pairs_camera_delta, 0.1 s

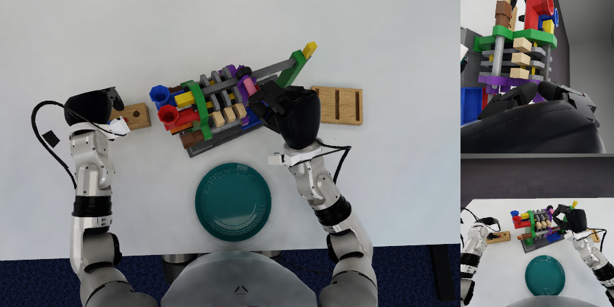R 44 -99 524, -75 -46 47, -14 -58 -80, 0, tips -10 80 120, -10 87 118, -48 41 56. L -250 -82 648, 16 5 99, -5 -100 6, 28, tips 9 59 124, 10 96 131, 47 35 55. Camera 692, 1 -20 -98

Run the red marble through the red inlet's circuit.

R: rotation rx=+0.0 ry=+0.0 rz=-0.1 | L: position x=+0 y=+0 z=+8 rotation rx=-0.2 ry=-0.1 rz=+0.1 grip=-4 thumb thumb_x=+0 thumb_y=+0 thumb_z=+0 index index_x=+0 index_y=+0 index_z=+0
